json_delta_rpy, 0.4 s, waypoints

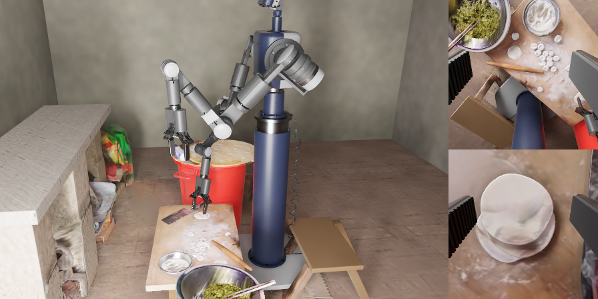R 372 -58 34, 17 16 -97, 69 -73 -1, 73. L 456 418 535, -5 2 -100, 66 -75 -5, 74. Camera 439 1839 1084, -10 -93 -34, -99 11 0

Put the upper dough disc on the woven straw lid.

{"right": {"position": {"x": 2.4, "y": 2.9, "z": 3.1}, "rotation": {"roll": 0.4, "pitch": -0.6, "yaw": -0.1}}, "left": {"position": {"x": -0.1, "y": 0.0, "z": -0.2}, "rotation": {"roll": 0.0, "pitch": -0.1, "yaw": 0.0}}}
